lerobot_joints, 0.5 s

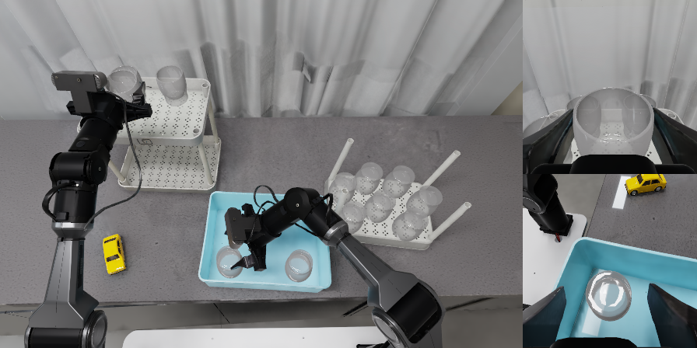R joints 37 98 -87 45 69 -76, 232 54 133, -16 68 -72, 98 19 -3, 80. L joints -1 91 -108 -2 30 1, 502 271 393, 99 -6 -16, -6 -100 -1, 70. Camera 1 -8 852, 52 -1 -85, -2 -100 0
{"right_j1.pos": 37.2, "right_j2.pos": 98.2, "right_j3.pos": -86.8, "right_j4.pos": 44.8, "right_j5.pos": 69.3, "right_j6.pos": -76.1, "right_grip.pos": 80, "left_j1.pos": -0.9, "left_j2.pos": 91.2, "left_j3.pos": -108.3, "left_j4.pos": -2.4, "left_j5.pos": 29.9, "left_j6.pos": 1.4, "left_grip.pos": 70}

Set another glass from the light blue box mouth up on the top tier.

{"right_j1.pos": 47.1, "right_j2.pos": 95.7, "right_j3.pos": -91.2, "right_j4.pos": 21.7, "right_j5.pos": 65.7, "right_j6.pos": -23.8, "right_grip.pos": 83, "left_j1.pos": -1.7, "left_j2.pos": 99.8, "left_j3.pos": -107.7, "left_j4.pos": -2.8, "left_j5.pos": 22.0, "left_j6.pos": 2.4, "left_grip.pos": 60}
